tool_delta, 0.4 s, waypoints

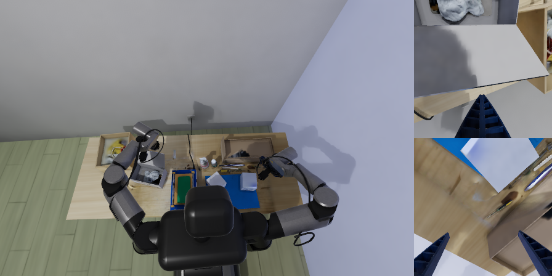R 380 1118 330, 4 100 7, -69 -3 72, 101. L -376 1089 471, -22 97 10, -95 -24 21, 0. Camera 1299, -1 90 44, 100 1 0

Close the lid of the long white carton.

R500500500500500500501 L546500502500501500500
